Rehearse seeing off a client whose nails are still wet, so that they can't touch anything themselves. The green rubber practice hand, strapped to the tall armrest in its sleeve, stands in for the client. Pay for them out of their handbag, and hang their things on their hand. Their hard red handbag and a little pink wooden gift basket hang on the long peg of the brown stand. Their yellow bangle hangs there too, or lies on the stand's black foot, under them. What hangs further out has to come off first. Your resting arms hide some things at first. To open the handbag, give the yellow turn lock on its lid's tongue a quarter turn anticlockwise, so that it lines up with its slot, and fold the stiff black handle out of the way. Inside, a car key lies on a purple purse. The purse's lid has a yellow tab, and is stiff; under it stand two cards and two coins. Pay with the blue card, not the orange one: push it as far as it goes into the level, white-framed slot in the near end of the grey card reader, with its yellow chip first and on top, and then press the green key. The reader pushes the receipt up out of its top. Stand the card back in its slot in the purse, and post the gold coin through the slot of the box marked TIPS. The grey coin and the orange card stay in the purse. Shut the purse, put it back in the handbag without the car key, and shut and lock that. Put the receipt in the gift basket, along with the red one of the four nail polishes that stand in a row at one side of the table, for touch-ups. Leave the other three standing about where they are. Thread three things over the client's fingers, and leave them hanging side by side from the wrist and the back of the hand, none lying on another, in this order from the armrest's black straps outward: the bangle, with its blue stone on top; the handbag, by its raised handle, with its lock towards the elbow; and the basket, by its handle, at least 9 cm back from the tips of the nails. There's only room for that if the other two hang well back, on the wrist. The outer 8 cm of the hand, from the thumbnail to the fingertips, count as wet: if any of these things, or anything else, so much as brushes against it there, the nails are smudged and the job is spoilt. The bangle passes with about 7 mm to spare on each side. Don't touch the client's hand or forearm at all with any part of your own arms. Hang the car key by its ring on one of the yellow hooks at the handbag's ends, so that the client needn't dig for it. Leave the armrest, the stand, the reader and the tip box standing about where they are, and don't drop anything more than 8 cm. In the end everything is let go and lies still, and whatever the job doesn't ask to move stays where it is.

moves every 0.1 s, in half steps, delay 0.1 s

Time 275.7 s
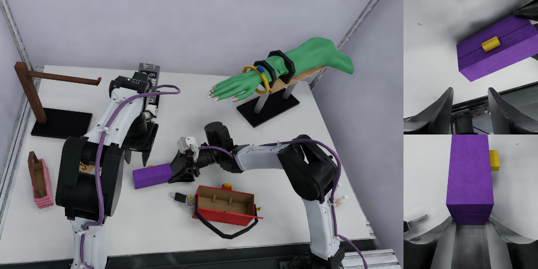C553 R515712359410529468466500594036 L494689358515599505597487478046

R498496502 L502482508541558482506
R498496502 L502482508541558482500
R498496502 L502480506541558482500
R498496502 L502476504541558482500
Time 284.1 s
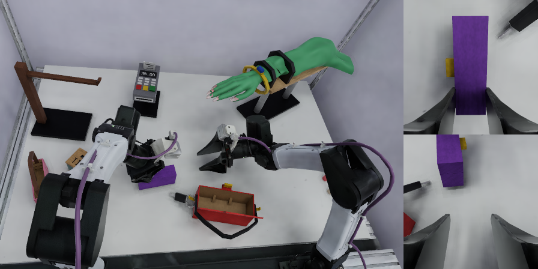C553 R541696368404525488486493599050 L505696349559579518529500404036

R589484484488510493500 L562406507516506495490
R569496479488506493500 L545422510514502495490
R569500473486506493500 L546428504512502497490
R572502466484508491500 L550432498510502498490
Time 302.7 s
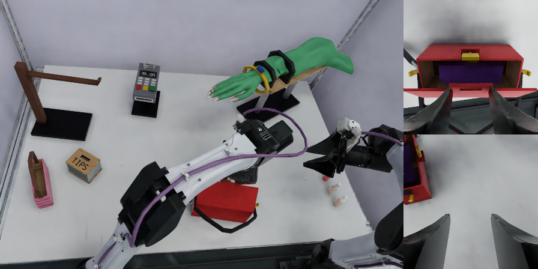C553 R611667361413536532534499594050 L560679346500593537600502495046

L509508484482506499490
L509504482486506499490
L509502484490506498490
L509502486490506498490
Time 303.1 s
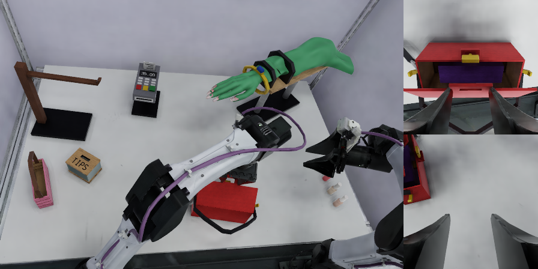C553 R611667361413536532534499594050 L560680346499595532600503495046

L511502487492506496490
L509502490492504496490
L508500492494504496490
L506500496
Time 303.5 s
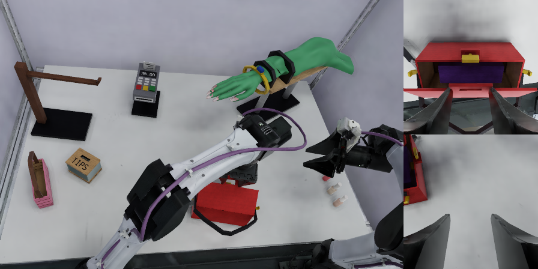C553 R611667361413536532534499594050 L561681344501596529600502492046

L504500498
hold
hold
hold
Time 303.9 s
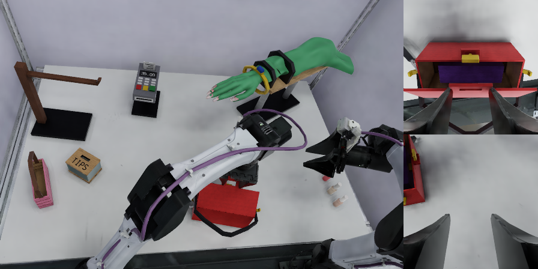C553 R611667361413536532534499594050 L561681344501596528600501491046

hold
hold
L502498502502498500508
hold
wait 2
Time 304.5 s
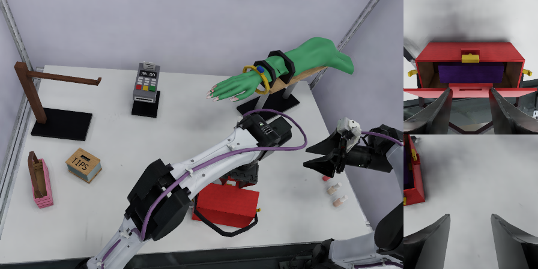C553 R611667361413536532534499594050 L561681344501596528600501491046

hold
L503518516508498500500
L506536532512498499500
L506554538516498499500
L504558540520498497500
L504552538520498497500
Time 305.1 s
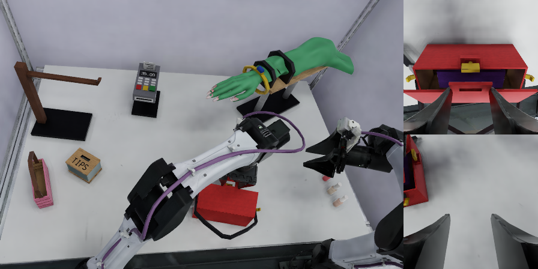C553 R611667361413536532534499594050 L562687346500595530600502492046

L501530528516500495500
L501512524518500495500
L501508520516500495500
L501508520518498495500
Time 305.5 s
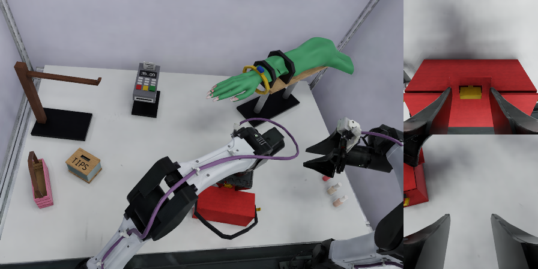C553 R611667361413536532534499594050 L562694348501595533600502492046

L501506518518498495500
L501512518518498497500
L499516518516500499500
L499522518516498499500
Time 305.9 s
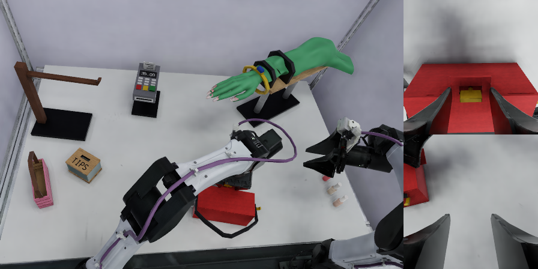C553 R611667361413536532534499594050 L562694349503593536600500492046

L497522516512498501500
L497520512510498502500
L496520510508498504500
L496520510508500504500
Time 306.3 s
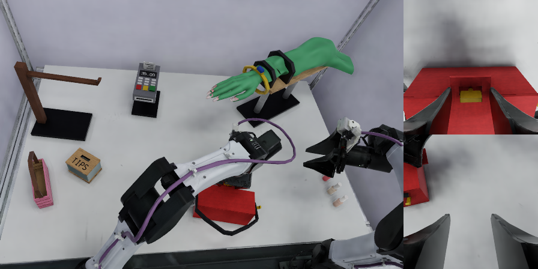C553 R611667361413536532534499594050 L562694349504592539600499492046

L496520508506500504500
L496520508506500504500
L496518504
L494518500
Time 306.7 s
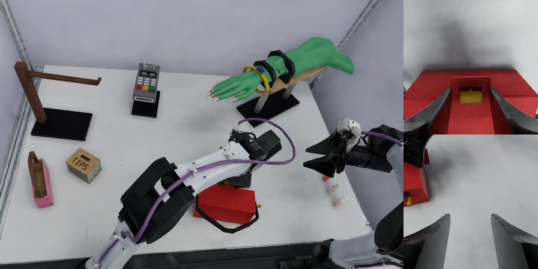C553 R611667361413536532534499594050 L562695351504591541600499493046

L494516498
L494514492
L493512488494500504500
L493510486494500504500
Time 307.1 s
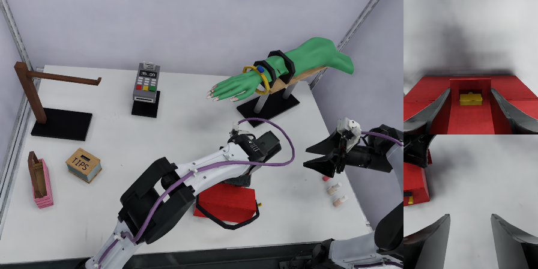C553 R611667361413536532534499594050 L563695352504590544600499493046

L493510486494500504500
L493510486494500504500
L493510486494500504500
L493510486494500504500
L495506482494500504500
L499500480494500502500
L499500480494500502500
L499500480494500502500
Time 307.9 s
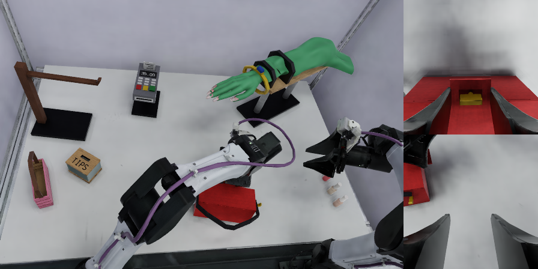C553 R611667361413536532534499594050 L563695352503589545600500493046

L499500482492500502500
L499500482492500500500
L499500482492500500500
L499500484492500500500
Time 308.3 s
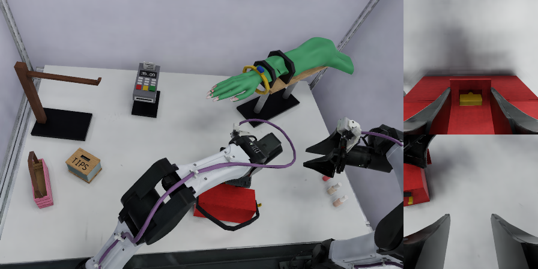C553 R611667361413536532534499594050 L563695352502589545600501493046

L499500484492500500500
L499500484492500500500
L499500484492500500500
L499500484492500500500
L499500484492500500500
L499500484492500500500
L499500484492500500500
L501500484492500500500
L501500484498500500500
L499500484502500500500
L499500482506500500500
L497500482508500500500
L497500484508500500500
L497500486508500500500
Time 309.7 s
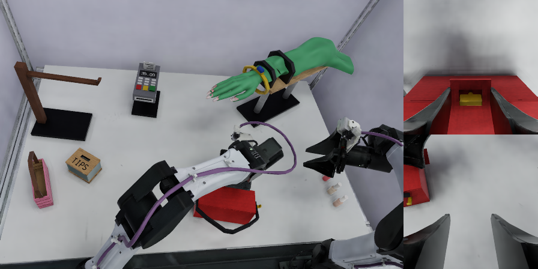C553 R611667361413536532534499594050 L562695350503586550600501493046

L498502490510500500500
L498502492510500500500
L498502494506500500500
L498504496
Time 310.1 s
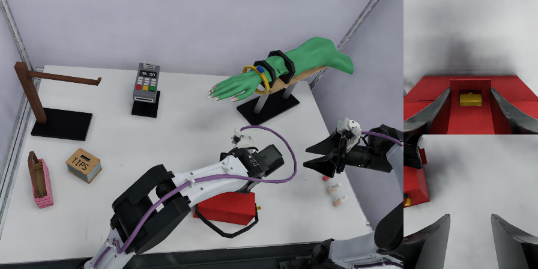C553 R611667361413536532534499594050 L562695349503583555600501493046

L498504498500500500514
L498504498498500500514
L500500498498500500511
L504492502
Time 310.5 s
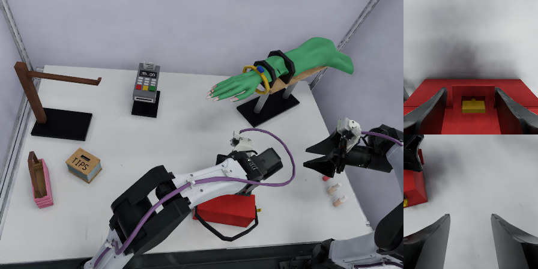C553 R611667361413536532534499594050 L561696349502583556600502493060

L506490502
L504490502
L506490502
L504478502
L504464504
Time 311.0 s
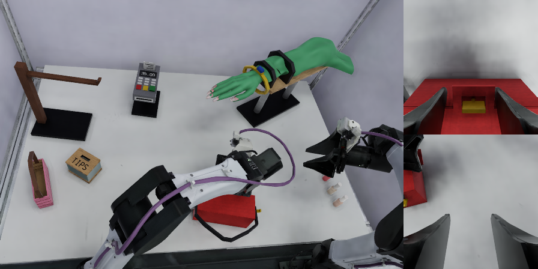C553 R611667361413536532534499594050 L561696348502584554600503493060

R476508493498496490495 L504450506
R449514484497490478495 L504442510506500496500
R427524478494488468491 L492436494508498494500
R417526476496488462495 L477436479510496494500
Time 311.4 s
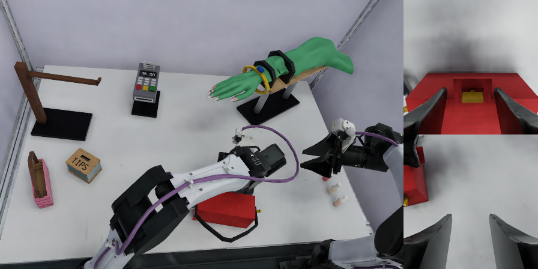C553 R607669359413541528530499595045 L562692347502585553600503492060

R435528489494496464500 L471434471510494492500
R446532499492500464495 L454422464513492489495
R448534503492502464495 L440420465515490489495
R444534501492502464500 L426426466516488491495
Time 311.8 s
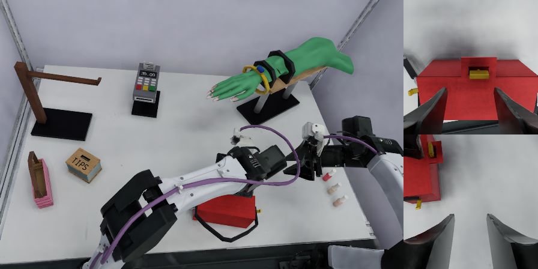C553 R594672354419556518520497598038 L558686342503585553600501493057

R440532497494500464495 L415438476516486493495
R442530499496502464495 L407448487516484495495
R442528503498502464500 L402458493516482497500
R440528507498502464500 L396468503516482499495
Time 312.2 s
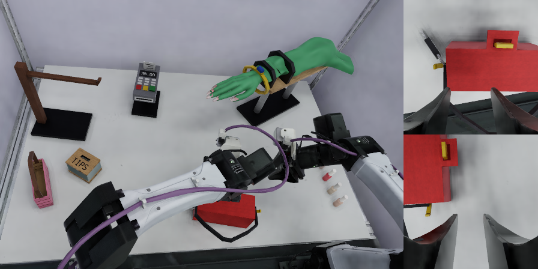C553 R584677350429570509512499599032 L548679335504584554600498496050

R437520513500502466500 L391474513516482501495
R433512515504502468500 L387478520516482501500
R431508515507500470495 L389480521518484503500
R431508513507500470495 L391484519518486505500
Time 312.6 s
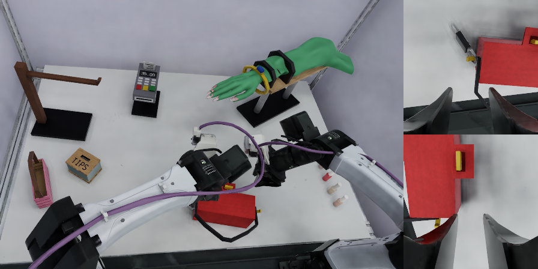C553 R573683346444583501505503600030 L531677334499583555600497505046

R430510511505500470500 L395486519518488505500
R442514509503502474500 L395486521518490505495
R454520506503504480500 L395486521518490505495
R466522506503504484500 L399486521518492503495
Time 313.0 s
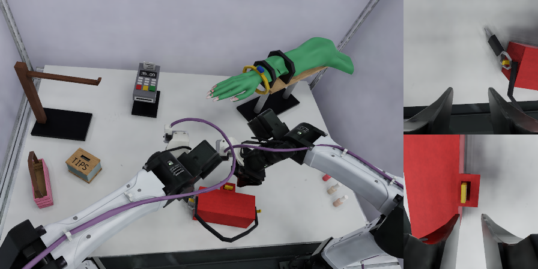C553 R563686346455589498501503600027 L517676334494582557599499511043

R476512509506504490500 L403486519518492503495
R481498513506504496500 L407488517516494501495
R485490515508504500500 L409490517516496501500
R487486517508504502500 L411492514516496501500
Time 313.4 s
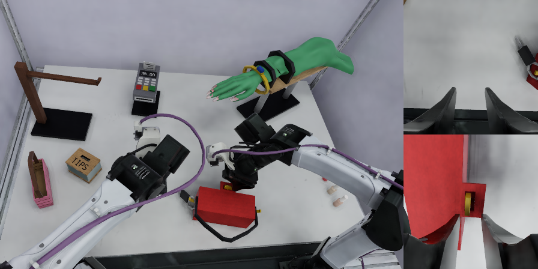C553 R562690345461592497502505600027 L500675335489580559598500519037

R487486515508504502500 L411492514516498503500
R485486515508502502500 L413490516514498503500
R487488513506502502500 L413490516514500505495
R490494508 L413492518514500505495
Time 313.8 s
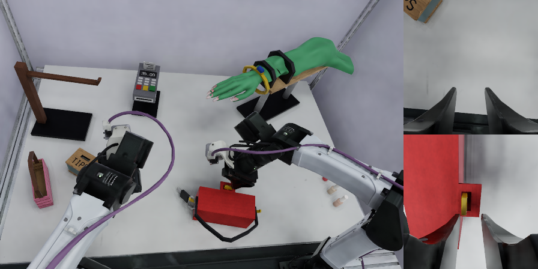C553 R560688346460592500503502600027 L483675335484579560596499527035

R496500504 L413494516516502505495
R498502502 L411492514516502507495
L411492514518504507495
L413490516518504509500
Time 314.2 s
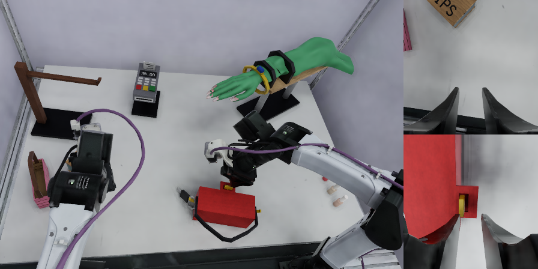C553 R560688346461592500504501600027 L468676334480578559594499533027

L413492512521506511500
L412492510523506513500
L410492508525504513500
L412488506525504515500
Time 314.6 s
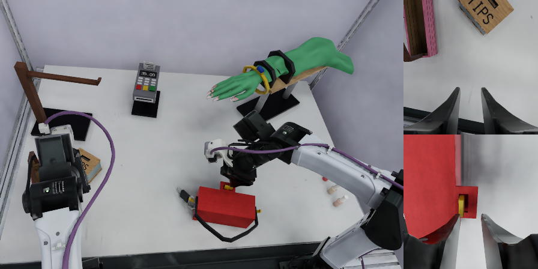C553 R560688347460592500504501600027 L456677332476576560592498538027

L420486506525506517500
L430486507523508517500
L440488509521508517500
L450486510519508517500
